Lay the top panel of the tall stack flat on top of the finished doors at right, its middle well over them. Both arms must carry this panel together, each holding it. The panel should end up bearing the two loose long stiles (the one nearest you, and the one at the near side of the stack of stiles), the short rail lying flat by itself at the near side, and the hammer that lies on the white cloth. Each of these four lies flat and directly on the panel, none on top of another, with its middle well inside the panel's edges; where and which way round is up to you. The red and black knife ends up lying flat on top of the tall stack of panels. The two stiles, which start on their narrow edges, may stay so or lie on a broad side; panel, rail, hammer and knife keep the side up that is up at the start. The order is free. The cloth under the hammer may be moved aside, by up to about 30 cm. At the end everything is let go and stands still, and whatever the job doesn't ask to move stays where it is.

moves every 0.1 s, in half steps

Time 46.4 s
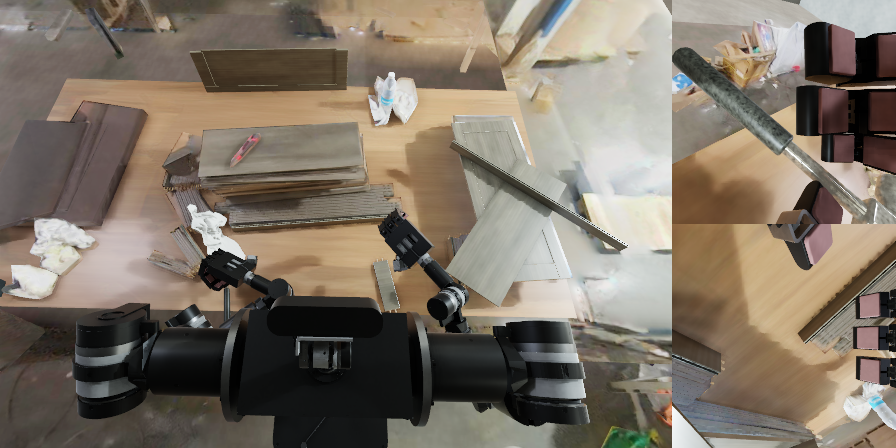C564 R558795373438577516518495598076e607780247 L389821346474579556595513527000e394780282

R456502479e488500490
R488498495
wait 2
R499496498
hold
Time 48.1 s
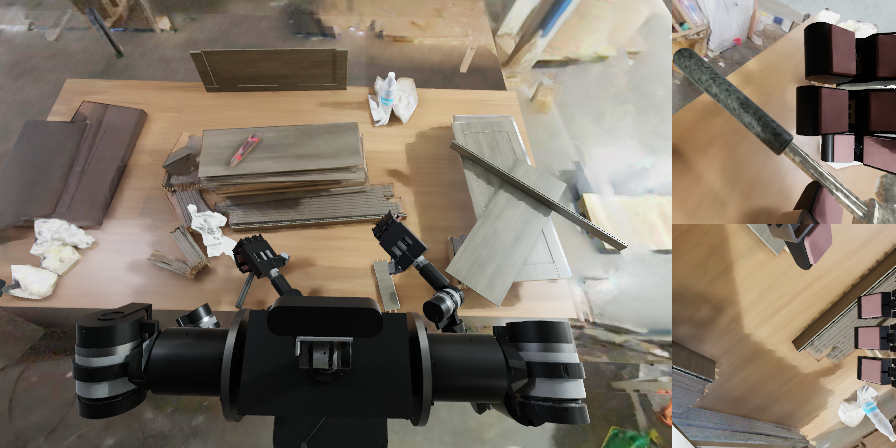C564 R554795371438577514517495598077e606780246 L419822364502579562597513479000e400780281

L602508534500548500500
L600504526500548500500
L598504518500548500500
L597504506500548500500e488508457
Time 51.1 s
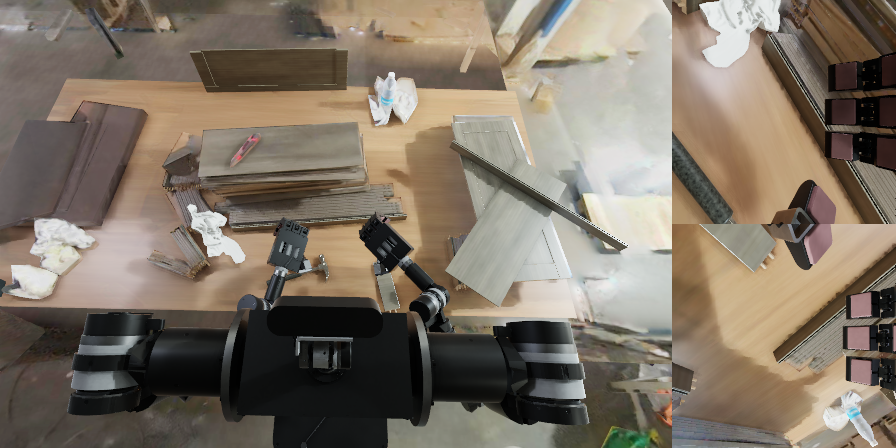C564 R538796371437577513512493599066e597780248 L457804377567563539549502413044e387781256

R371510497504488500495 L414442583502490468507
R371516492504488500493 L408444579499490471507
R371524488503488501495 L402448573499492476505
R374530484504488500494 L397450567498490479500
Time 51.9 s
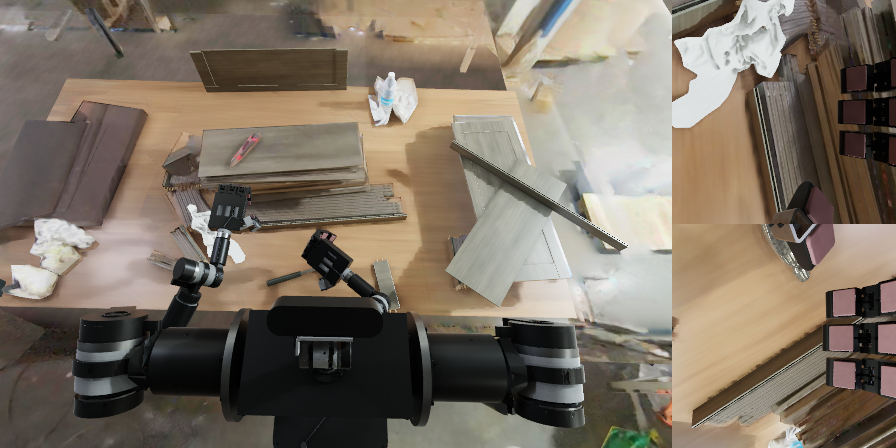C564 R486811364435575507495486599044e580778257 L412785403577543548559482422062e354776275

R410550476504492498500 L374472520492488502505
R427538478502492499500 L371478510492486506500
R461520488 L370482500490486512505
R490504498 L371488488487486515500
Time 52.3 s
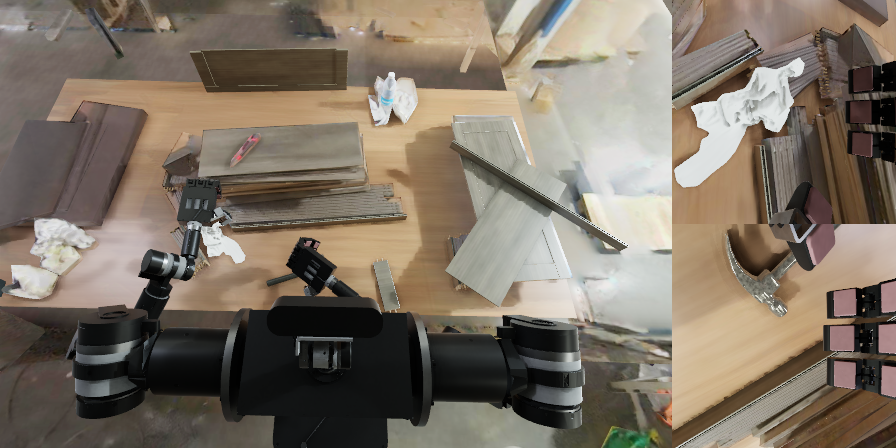C564 R474817361435576505491485598044e576778263 L384781403569551552568479430070e336768278

L372490481489484519500
L374494475488484521500
L398496479489488519506
L418496483494490514506
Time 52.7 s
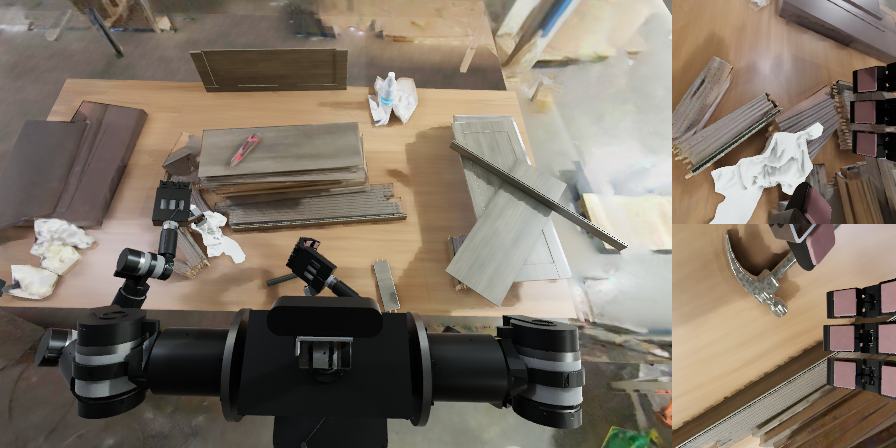C564 R474817361435576505491485598044e576778263 L360780399555564554578484439076e323760276

L455496491496494506500
L490500498e488490504
hold
hold
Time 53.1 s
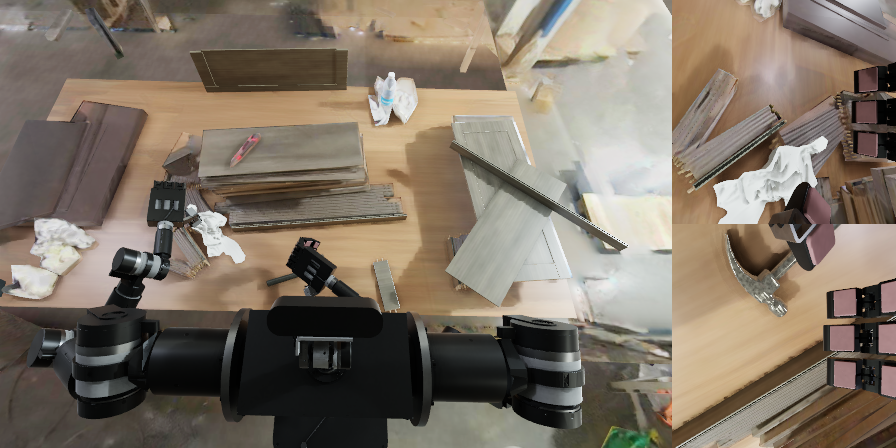C564 R474817361435576505491485598044e576778263 L357780398553565554579485441076e321757276

hold
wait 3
R501528502500502500500
R504556503500504500500
R504570504
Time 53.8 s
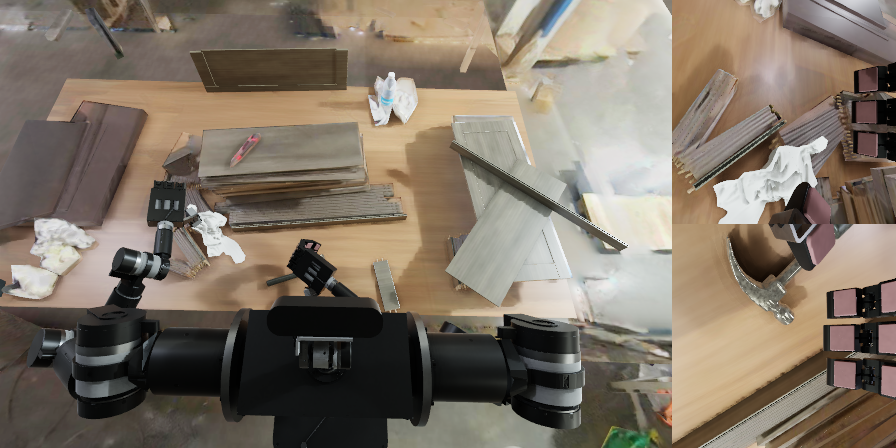C564 R474825361434575506493486599044e577778267 L357780398553565554579485441076e321758276

R504572507501504497500
R504558507
R498544505
R498526505500498500477
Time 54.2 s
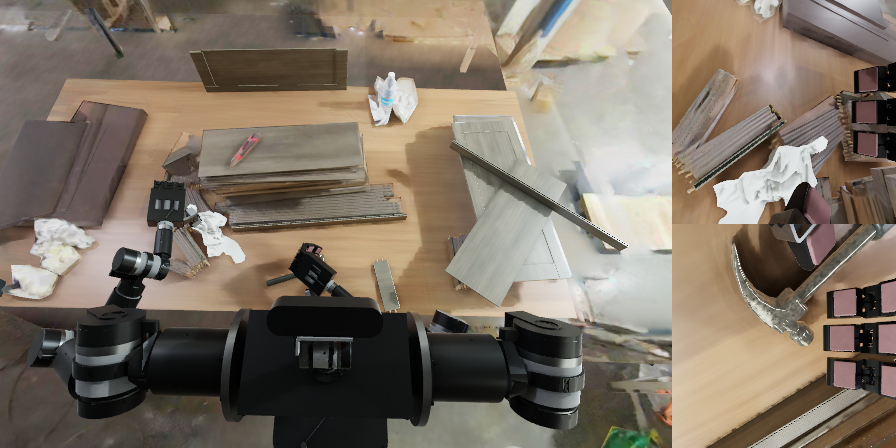C564 R474836362435576507494486599033e577777274 L357780398553565554579485441076e321758276

R499510503502498499477
R501504502502500499481
R500502500500500500480
hold
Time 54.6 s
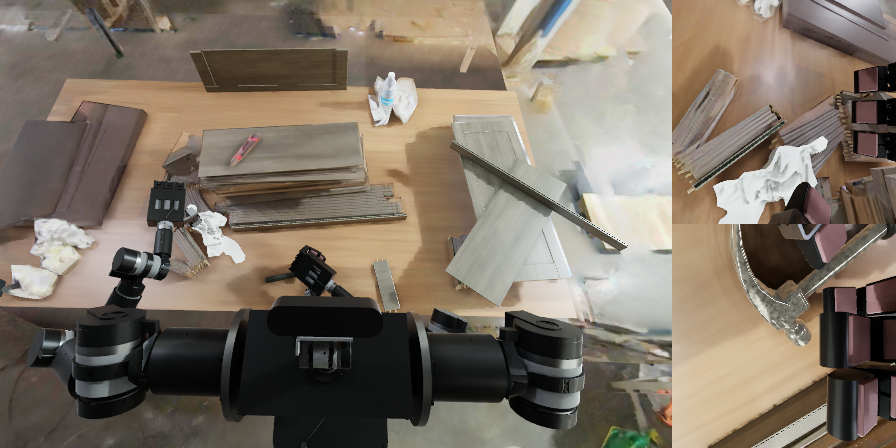C564 R474837363435576507494485599000e577777275 L357780398553565554579485441076e321758276

R500498500e491500487
R500480500e494502474
R502464499
R502450499
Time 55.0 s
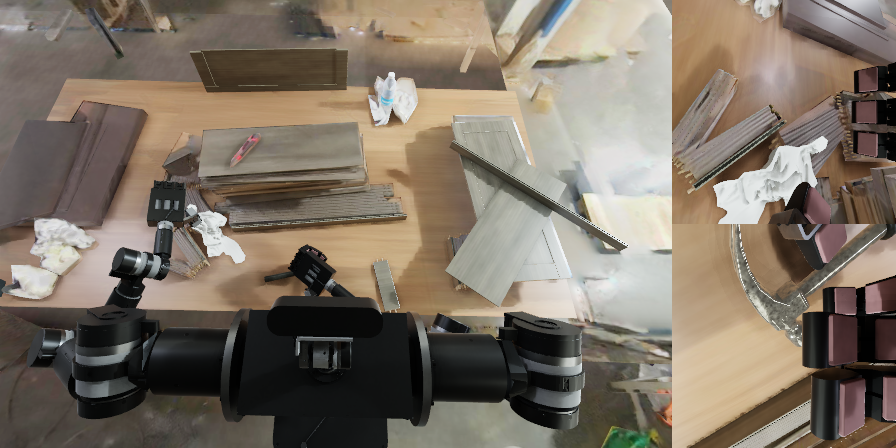C564 R474833363436576508493484599000e577777272 L357780398553565554579485441076e321758276

R502442499
R503448501
R503456501
R503478501
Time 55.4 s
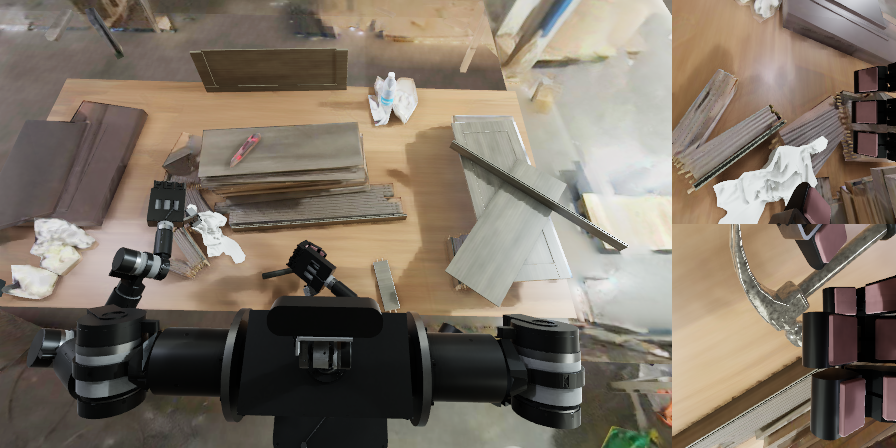C564 R474821362435576507493484599000e576777265 L357780398553565554579485441076e321758276

R503496501
R503502501
R504502503
R504502503
R503504501
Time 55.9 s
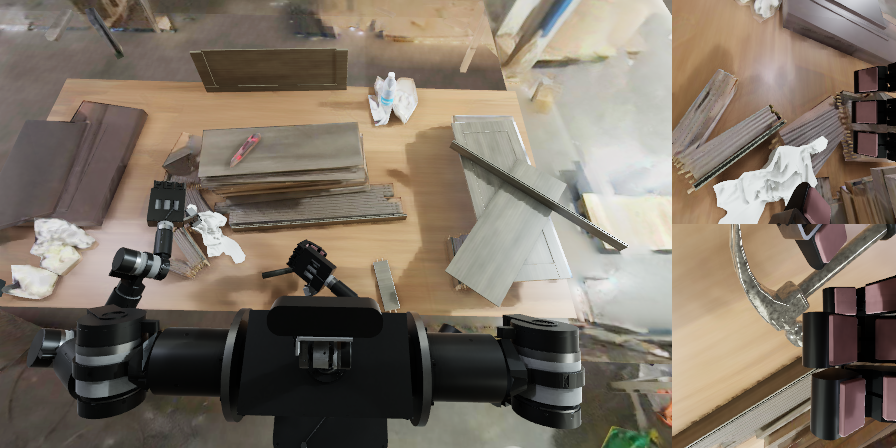C564 R474821363435576507493485599000e575777265 L357780398553565554579485441076e321758276

hold
hold
hold
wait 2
R505468502
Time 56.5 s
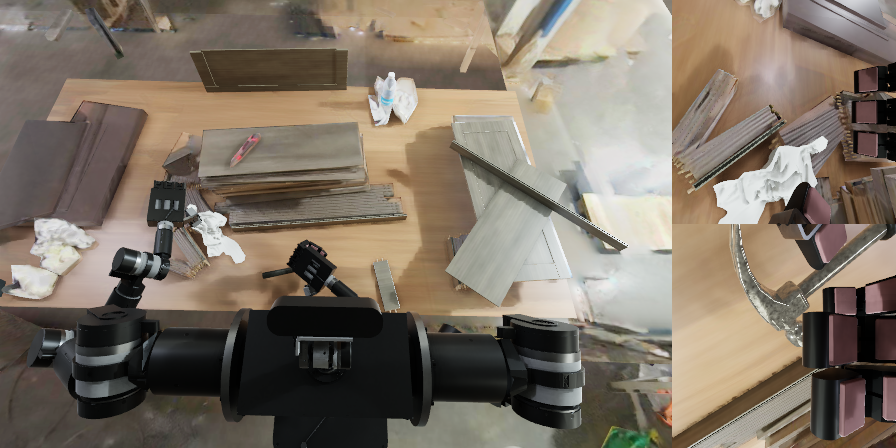C564 R474820363435576507493485599000e575777263 L357780398553565554579485441076e321758276

R510436502
R546422508501506502500
R580420516501512502500
R607444523498514501500
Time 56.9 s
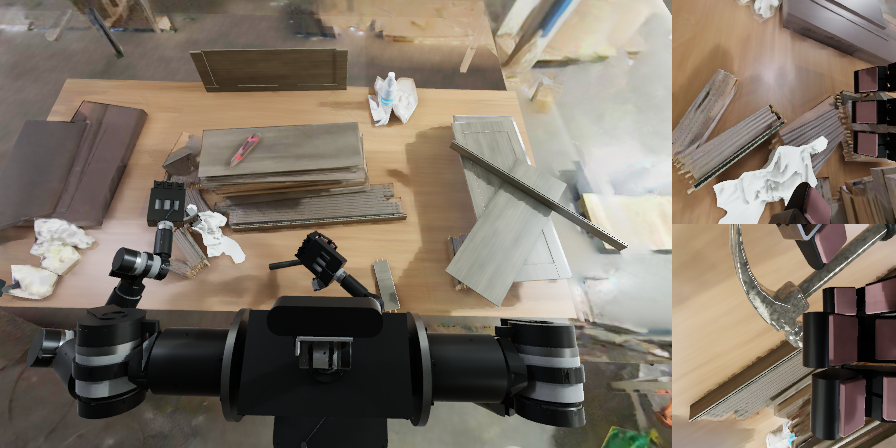C564 R486804365436576511499485599000e575777254 L357780398553565554579485441076e321758276

R619466524498514501500
R626482525500514500500
R629490525500516500500
R629492525501516497500e546508480
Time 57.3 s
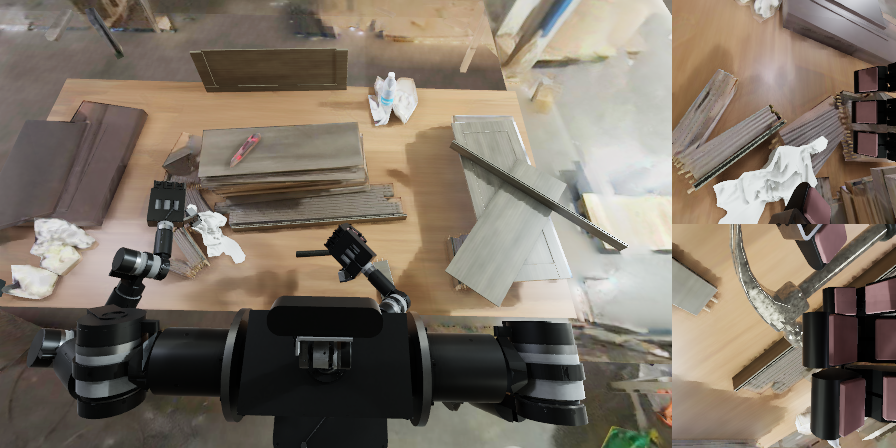C564 R513800371437576518510485598000e585779249 L357780398553565554579485441076e321758276

R628492524502514499500
R628490524500514500500
R629492525499514498500e550506493
R627492526500516500500
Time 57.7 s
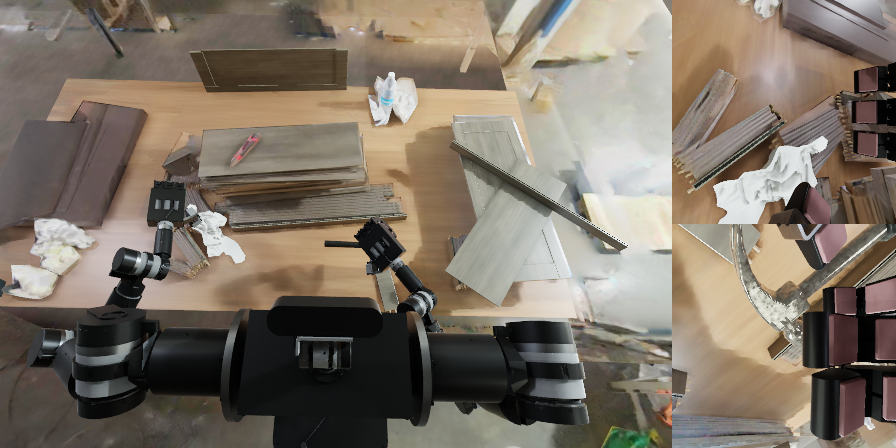C564 R541798376439576524520485597000e596780247 L357780398553565554579485441076e321758276

R627490526500516500500
R629490525500514500500
R629490525502514499500
R629492525501514497500
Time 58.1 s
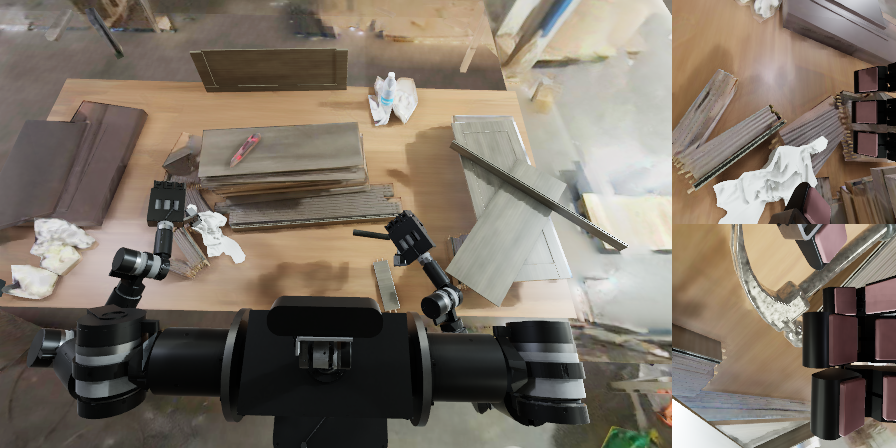C564 R568796381442576531531485594000e609780247 L357780398553565554579485441076e321758276

R629492525500514500500
R629490525500516500500
R629490525501516497500
R627490526502514499500
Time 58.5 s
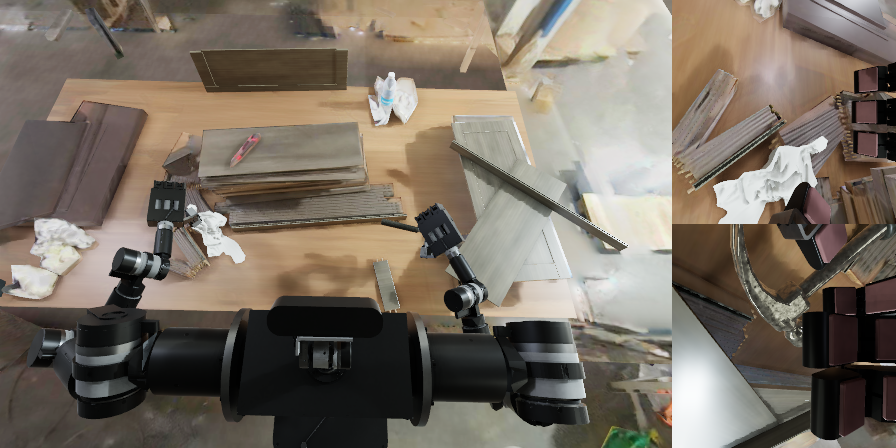C564 R595794387446576537541485590000e622779249 L357780398553565554579485441076e321758276

R629490525500514500500
R629490525499514498500
R629490525499514498500
R630488527502514499500
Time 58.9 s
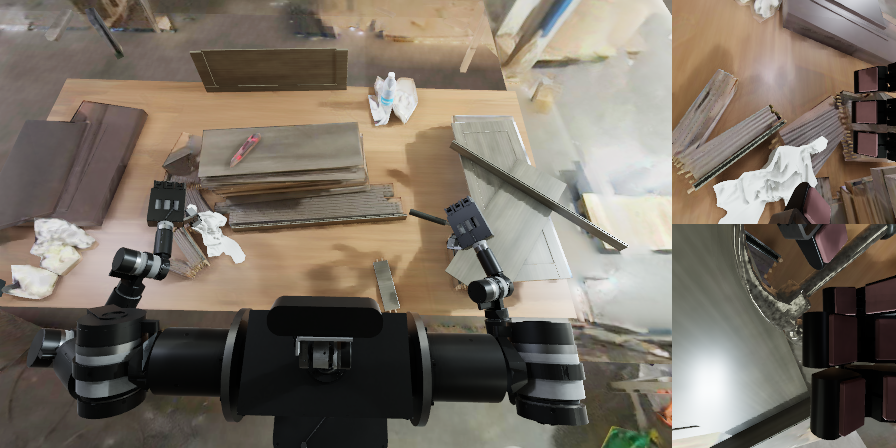C564 R623792392450576542550485585000e636776252 L357780398553565554579485441076e321758276

R630488527502516499500
R629490525499516498500e552478519
R629490525500514500500
R629488525500514500500
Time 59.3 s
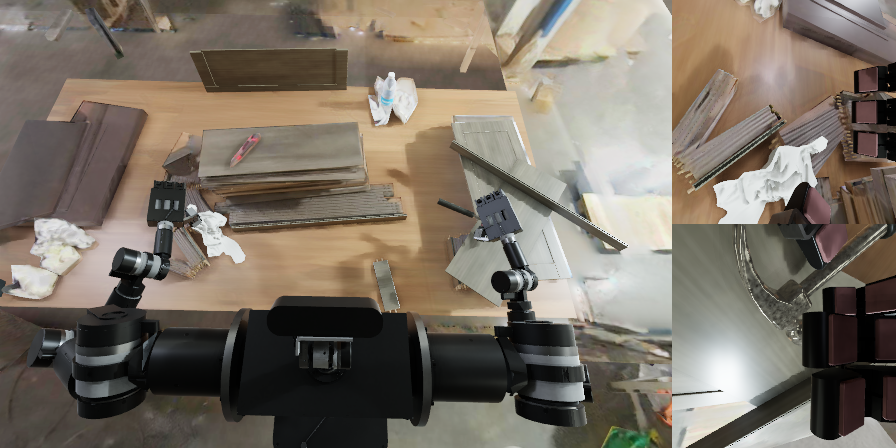C564 R650791398455576548560486579000e649770256 L357780398553565554579485441076e321758276

R629488525499514498500e556470523
R629488525502514499500
R629488525500516500500
R625496523499516498500
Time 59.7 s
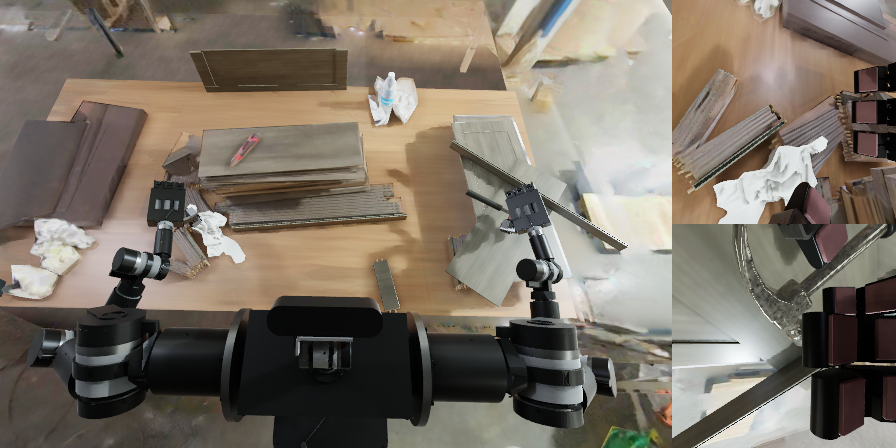C564 R677789403461576552568485572000e661762261 L357780398553565554579485441076e321758276

R617500524500514500500
R577530515500508500500
R539556507e588422515
R520554499
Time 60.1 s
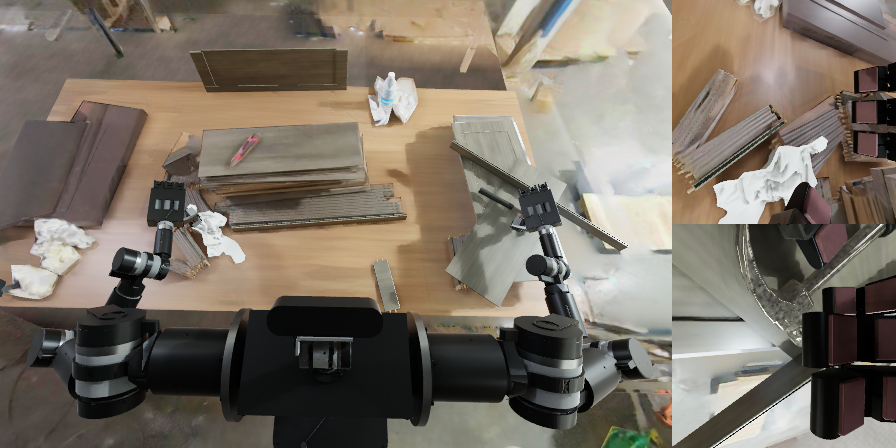C564 R690796406463575555572486568000e675751265 L357780398553565554579485441076e321758276

R515536499
R504518500
hold
hold
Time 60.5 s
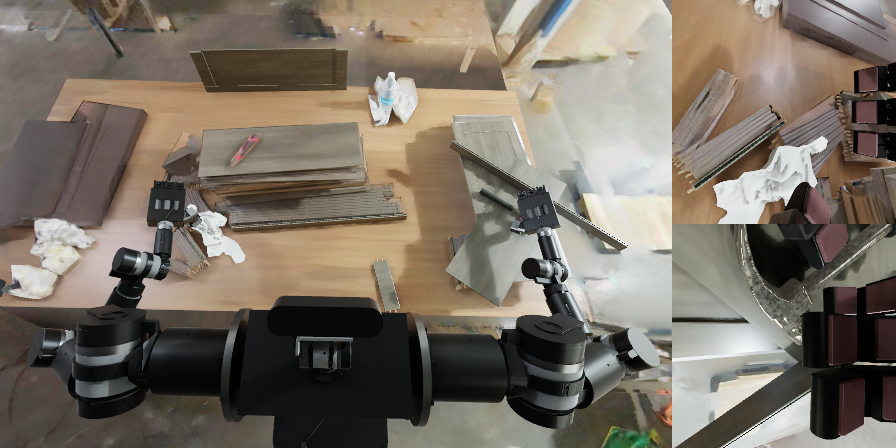C564 R691800406464576555571485568000e678748267 L357780398553565554579485441076e322758276

hold
R499500498500502500518 L532508493500502500500
R499498498500502500518 L564518489498504501500
R497498499501500502525 L597528483497504499508
R499498498500500500516 L617532480497504499508
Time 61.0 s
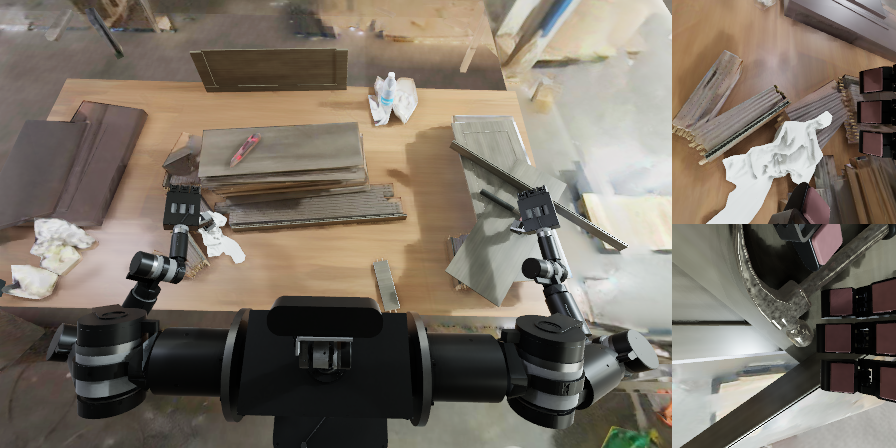C564 R691800406464575555572485568035e676750266 L373784396554566552578485439084e330765279

R497464495499500498509 L627534477496506500507e574544528
R496432491 L627534477496506497500e577538529
R474412484497500508500 L626532480497506499506
R457406477494498510500 L627534477496506500500
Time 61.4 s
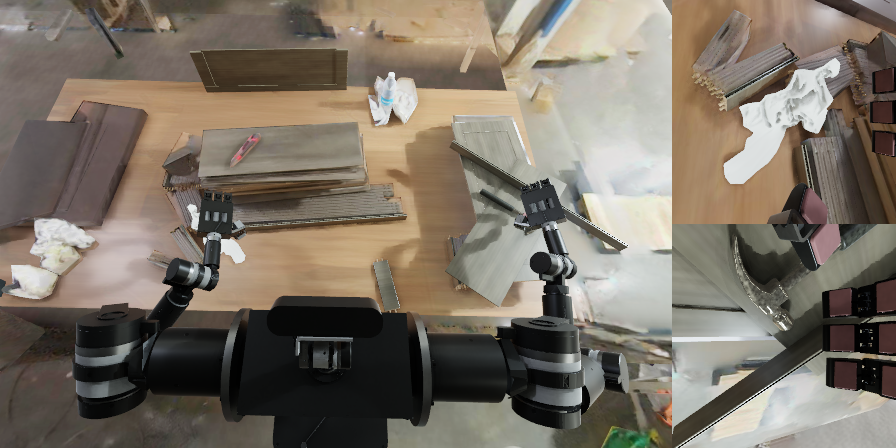C564 R686784404461576552571489570041e664760265 L399792391556568548575483437094e348773283

R426436477488496517508 L627534477496506497506
R394468479480492523508 L627534477496504497500
R381482481479490526507 L627536477496504500506e591518517
R381486481479490526505 L627536477496506500500e586512520
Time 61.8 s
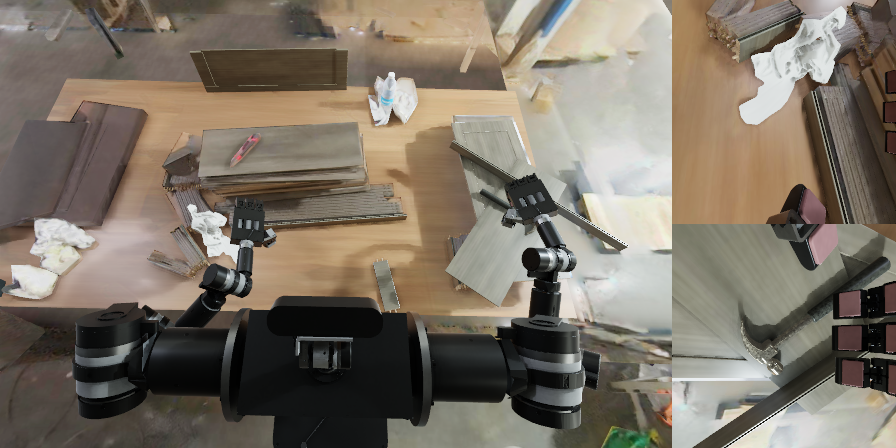C564 R662778399444574537566513574053e654766271 L426800386558569544573480435104e368779285

R381492476480488523507 L625532478497506499506
R382494474484486521506 L625532478497506499505
R384500468487484522507 L625534478496506500507
R384506464490484521505e445526510 L624534476496506500500
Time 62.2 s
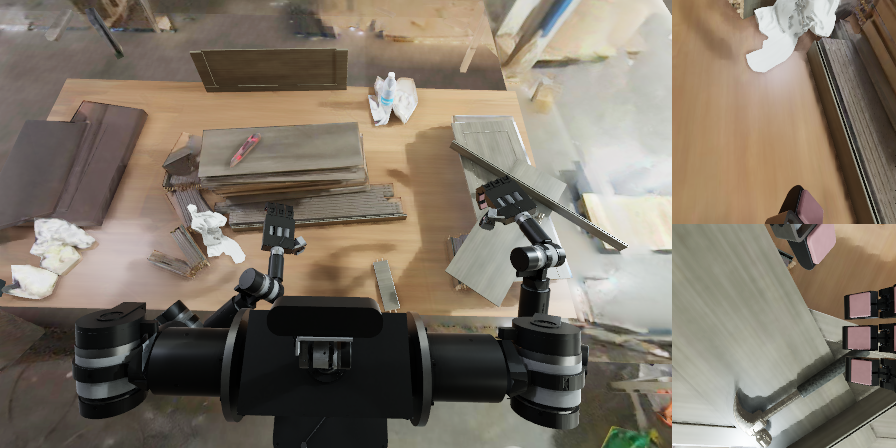C564 R635777393428566522554533578065e648769275 L452807381560570540571478433114e387780286

R387514458495482518508e433532491 L604526480
R386516454499480521506 L584520485497504499500
R390526445504478516508 L545510491
R395530441509476513506 L510502497
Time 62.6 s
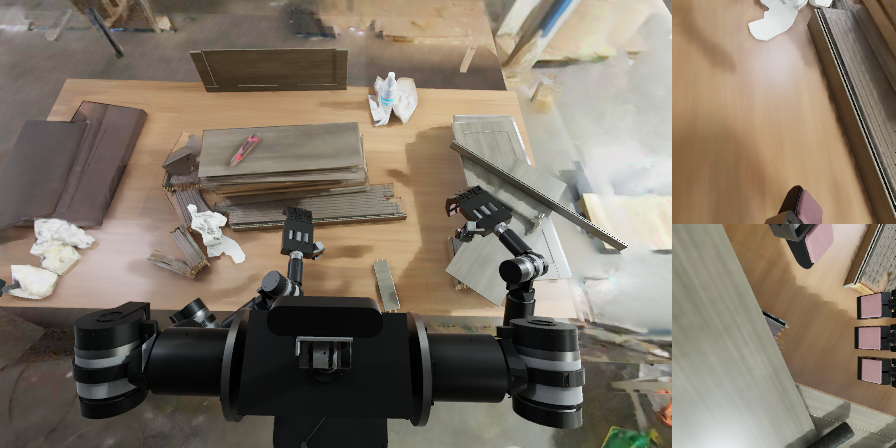C564 R610781383417555510535538586078e639774268 L466811379561570537569477431114e399779286

R398538434512474510508
R404544432515472508506e489506414
R409552425518466505508
R415556424521464501506
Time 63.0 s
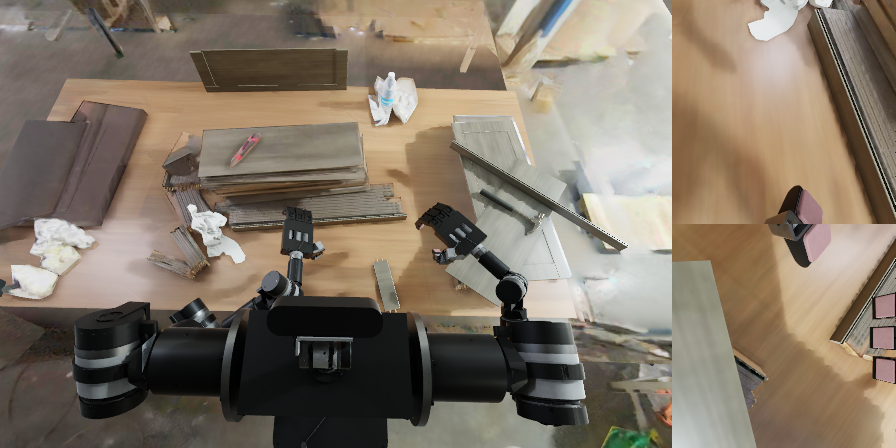C564 R588790368415552496511526596090e638774251 L466811379561570537569477431114e399779286

R425564421523462497508
R431566420529460495506
R441566422530460492508
R447564426529460490506e503496483
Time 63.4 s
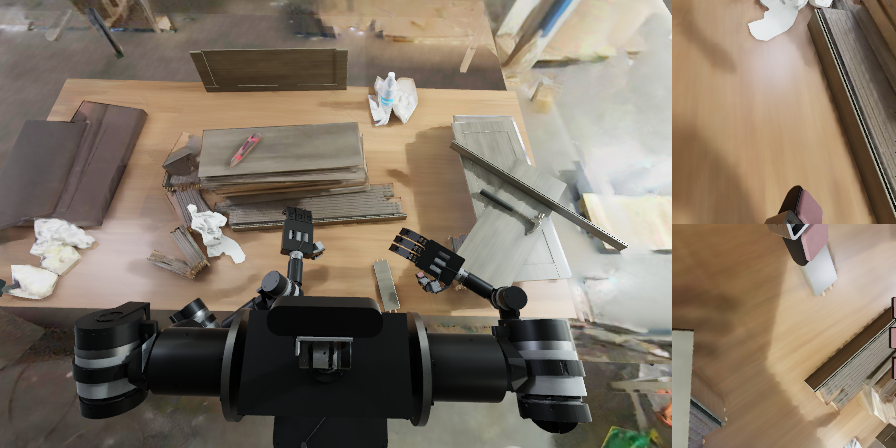C564 R573805352422560482481504598103e639773242 L466811379561570537569477431114e399779286

R453560432529460490507e504498494
R456558435530462489505
R465542452525472492500
R475530463516480496500
